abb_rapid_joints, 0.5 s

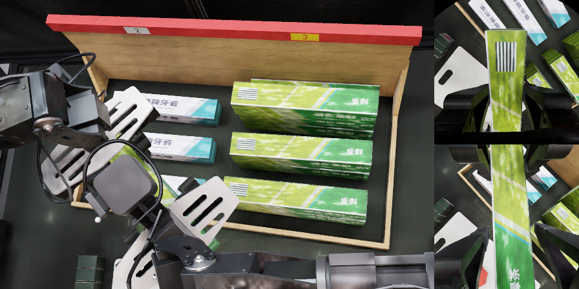R joints 4 0 7 -34 59 59, 81 -17 260, 45 44 -78, 71 -71 1, 52. L joints 17 20 -29 2 100 -117, 135 38 256, 0 1 -100, 70 -71 -1, 33. Camera -17 -214 850, 29 22 -93, 6 -98 -21
T_ROB_R: MoveAbsJ [3.9,0.3,6.7,-34.0,59.4,58.9], vmax, fine, tool0;
T_ROB_R: g_MoveTo 52.5;
T_ROB_L: MoveAbsJ [16.6,19.8,-28.6,2.0,100.5,-117.4], vmax, fine, tool0;
T_ROB_L: g_MoveTo 33.2;

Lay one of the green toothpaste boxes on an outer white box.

T_ROB_R: MoveAbsJ [4.0,-4.4,5.2,-31.7,63.9,54.1], vmax, fine, tool0;
T_ROB_R: g_MoveTo 53.0;
T_ROB_L: MoveAbsJ [16.6,19.8,-28.7,2.0,100.5,-117.3], vmax, fine, tool0;
T_ROB_L: g_MoveTo 22.7;
